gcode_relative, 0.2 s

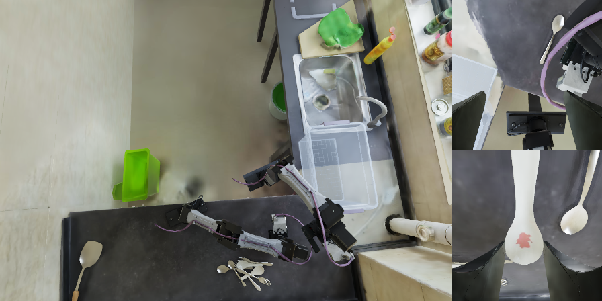R 328 130 47, -5 6 -100, 35 93 4, 42. L 278 280 296, 47 0 -88, 3 -100 1, 87. Camera -5 -1 1348, -16 7 -99, 41 91 0

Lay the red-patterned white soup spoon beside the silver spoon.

T1 G91 G1 X-0.1 Y0.3 Z-4.9 A-0.4 B0.0 C0.0 S0.0
